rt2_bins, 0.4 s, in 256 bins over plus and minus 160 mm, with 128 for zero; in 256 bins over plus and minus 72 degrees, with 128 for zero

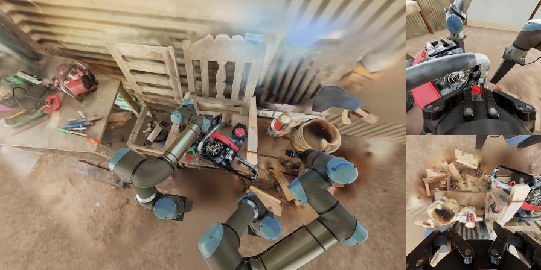R 372 -369 420, 48 -1 -88, 2 100 0, 87. L 447 160 167, -57 -31 -76, -48 88 0, 25. Camera 81 3 1206, 38 13 -92, 16 -98 -8

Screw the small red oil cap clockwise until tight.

0 128 128 128 128 128 128 1 128 128 128 128 128 128 153
